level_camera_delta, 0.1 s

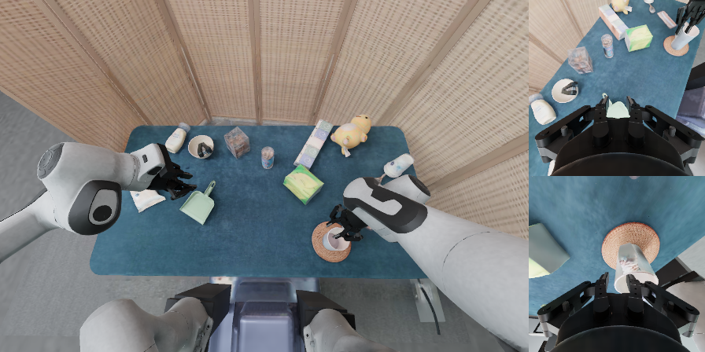R 249 771 106, -42 88 -22, 46 0 -89, 36. L -250 607 237, 42 88 22, 46 0 -89, 35. Camera 869, -1 92 39, 100 1 0

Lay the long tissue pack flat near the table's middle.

R500497500500500500500 L500500500500500500501
